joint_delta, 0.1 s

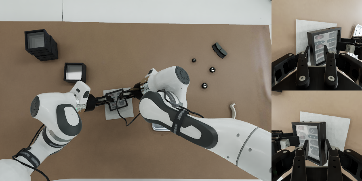R joints -7 33 42 -109 25 146 -3, 522 39 53, -11 60 -79, 16 -78 -61, 34. L joints -14 9 -15 -133 -65 151 19, 503 114 46, 12 -58 -80, 18 -78 60, 34. Camera 427 7 886, 15 -3 -99, 0 -100 3

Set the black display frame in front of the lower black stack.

R511508502509500498507499 L508480508492493477516499
